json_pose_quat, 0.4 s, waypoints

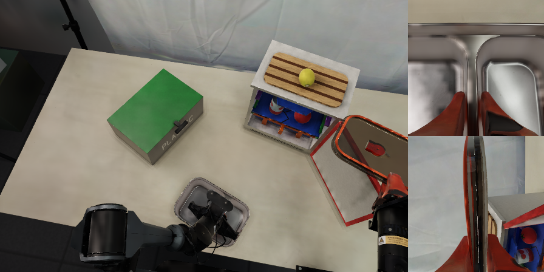R 219 -327 375, 96 -17 -22, -22 3 -98, 14. L 160 16 40, 49 -24 -84, -42 -91 2, 13. Camera -19 33 970, 42 7 -90, 17 -99 0
{"right": {"position": [0.219, -0.327, 0.375], "rotation": [0.398, -0.503, 0.597, -0.482], "gripper": 0.014}, "left": {"position": [0.160, 0.016, 0.040], "rotation": [0.069, 0.936, -0.203, 0.278], "gripper": 0.013}}

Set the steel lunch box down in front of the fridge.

{"right": {"rotation": [0.398, -0.504, 0.597, -0.481], "gripper": 0.000}, "left": {"position": [0.157, 0.020, 0.033], "rotation": [0.067, 0.938, -0.208, 0.267], "gripper": 0.030}}
